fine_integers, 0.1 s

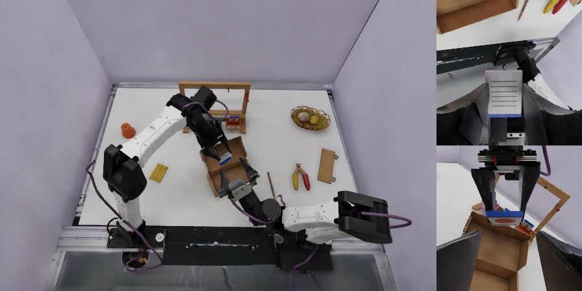R 192 -37 233, 84 50 19, 38 -81 44, 68. L 251 -8 221, -12 -54 -83, 40 -80 45, 43. Camera -149 10 974, 50 0 -87, 1 -100 1
19179,-3717,23272,-17165,-9501,-23843,6821,25060,-798,22126,25425,4839,-3151,4315

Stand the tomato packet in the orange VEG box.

20173,-2296,23717,-16916,-9619,-23664,6914,25043,-812,22144,25407,4822,-3174,3176
